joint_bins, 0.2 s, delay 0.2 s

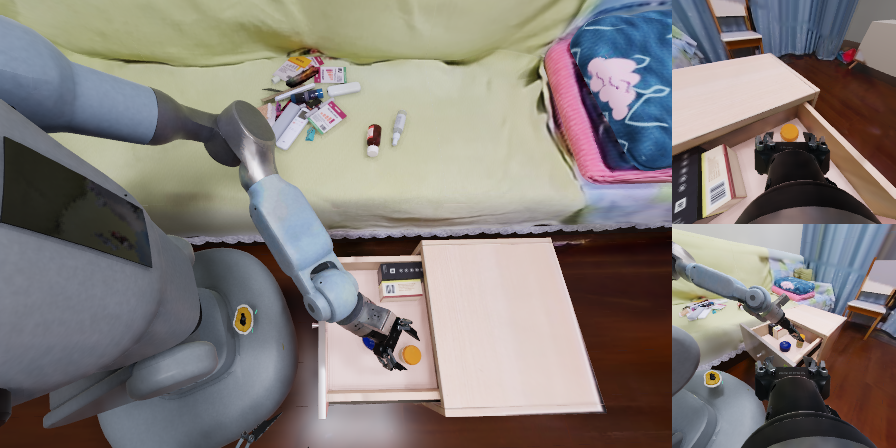R joints -68 -3 -66 124 15 43 58, 155 -278 434, 80 32 -51, 40 -91 5, 70. L joints 15 -84 62 -77 -66 24 -31, 441 -250 299, 46 -54 -70, -76 -64 0, 71. Camera 276 -199 1082, 14 38 -91, 93 -37 -1

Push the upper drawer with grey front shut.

128 128 128 128 129 128 127 174 127 133 125 114 124 134 121 174
